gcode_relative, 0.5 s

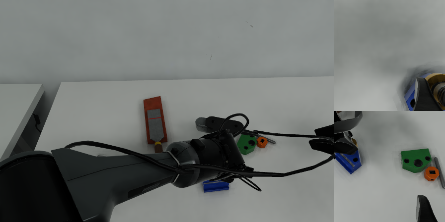R 313 -258 161, 50 58 -64, 76 -65 0, 27. L 319 -64 55, 41 -13 -90, -31 -95 -1, 29. Camera 25 29 580, 67 2 -74, -2 -100 -5

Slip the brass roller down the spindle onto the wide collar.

T1 G91 G1 X0.0 Y0.0 Z0.0 A0.0 B0.0 C0.0 S26.2
T2 G91 G1 X0.2 Y-0.1 Z-0.2 A-0.3 B-0.1 C0.3 S39.7
